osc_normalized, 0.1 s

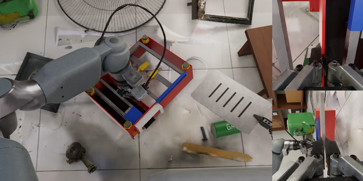R 296 -333 251, 67 68 -30, -19 -23 -95, 4. L 400 61 124, -19 -21 -96, -70 71 -2, 3. Camera 105 62 1183, 30 -1 -96, -2 -100 0

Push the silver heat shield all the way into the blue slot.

[-0.001, 0.054, 0.023, -0.002, 0.007, 0.040, 1.00, -0.003, 0.006, 0.002, -0.006, 0.007, 0.040, 1.00]
